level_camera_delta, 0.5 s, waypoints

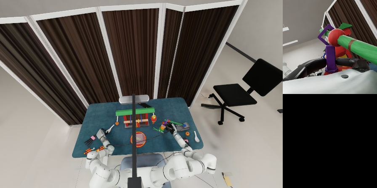R 205 1044 551, -82 -45 34, 15 40 90, 15, tips 3 106 104, -9 121 136, -14 82 80, -29 82 69, -48 84 66. L -446 1203 560, 40 61 69, -83 -6 55, 22, tips -5 98 109, 14 116 136, 14 82 76, 29 81 63, 47 85 58. Camera 1255, -3 73 69, 100 4 0

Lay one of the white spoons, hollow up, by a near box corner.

R501500501501502501485t500500500i500499500 L500500500500500500509t500500500i500500500m500500500
